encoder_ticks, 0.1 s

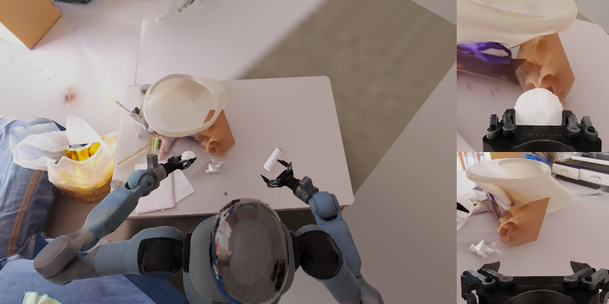R joints -103 55 48 137 22 -30 -31, 334 -156 177, 64 57 -52, 66 -75 -1, 103. L joints 80 -17 -19 -116 -85 22 3, 410 214 101, 54 -56 -63, -35 -83 43, 61. Camera 43 33 1218, 33 -1 -94, -1 -100 0
872,2673,2594,3603,2299,1706,1691,103,2959,1855,1833,731,1085,2296,2085,61

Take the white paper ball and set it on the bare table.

932,2645,2524,3591,2293,1704,1682,103,3009,1894,1802,730,1017,2264,2124,20
